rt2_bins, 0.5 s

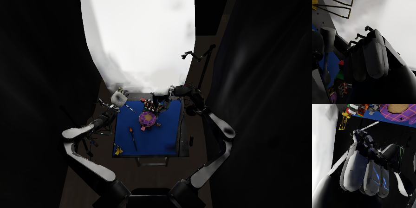R 451 -43 208, -67 56 -49, -68 -73 11, 26, tips 47 100 66, 49 48 71, 27 75 4, 40 74 -11, 54 71 -26. L 584 226 97, 35 -27 -90, 68 -59 44, 18, tips 31 -96 70, 28 -54 72, 13 -73 13, 26 -76 -3, 41 -77 -15. Camera -139 -24 1206, 53 0 -85, 0 -100 0

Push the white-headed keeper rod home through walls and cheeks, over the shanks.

0 128 128 128 128 128 128 173 128 128 128 128 128 128 128 128 128 128 128 128 128 128 128 145 127 132 108 117 160 255 128 128 128 128 128 128 128 128 128 128 128 128 128 128 128
